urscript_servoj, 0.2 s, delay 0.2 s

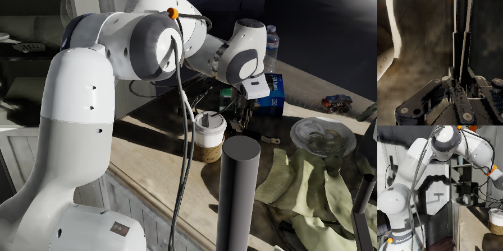R joints -18 32 -21 -101 15 131 78, 531 -389 13, -1 0 -100, 85 -53 -1, 20. Camera -445 -163 836, 78 -6 -63, -7 -100 0
servoj([-0.3064, 0.5653, -0.3649, -1.7628, 0.2602, 2.2842, 1.3623])
rq_move(195)

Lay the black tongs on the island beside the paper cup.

servoj([-0.3001, 0.5563, -0.3695, -1.7831, 0.2615, 2.2996, 1.3637])
rq_move(237)
